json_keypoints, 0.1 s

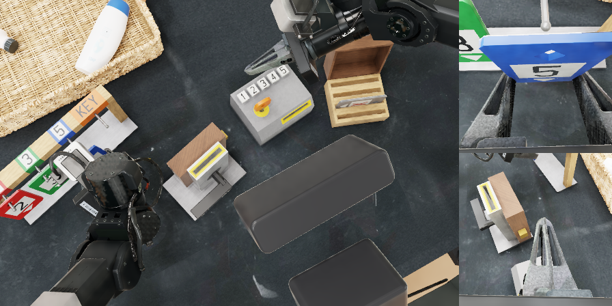R 402 -81 214, 16 90 -41, 97 -23 -12, 0. L 425 204 88, 75 18 -63, 26 -96 4, 53. Camera 199 76 817, 18 -10 -98, -49 -87 0
{"right": {"points": [382.9, -188.8, 263.6, 392.4, -78.8, 215.6, 411.7, -83.3, 213.2]}, "left": {"points": [334.5, 182.0, 164.1, 434.2, 168.1, 89.2, 415.0, 239.0, 86.6]}}

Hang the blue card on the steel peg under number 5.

{"right": {"points": [383.4, -222.5, 260.7, 398.6, -114.9, 208.9, 417.6, -120.5, 206.7]}, "left": {"points": [335.6, 182.1, 155.6, 429.0, 188.3, 78.8, 420.5, 220.2, 78.0]}}
